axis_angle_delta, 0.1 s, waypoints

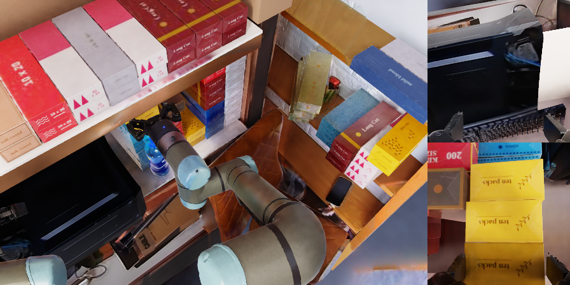R 572 -105 396, 98 13 -17, -13 99 0, 88. L 375 317 423, 47 2 -88, -1 100 2, 88. Camera -128 0 1235, 50 -24 -84, -43 -90 0

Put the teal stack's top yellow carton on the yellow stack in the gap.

right position: 0.2 -0.5 0.0; rotation: 0.00 -0.01 1.00 2.3; gripper: 8.7
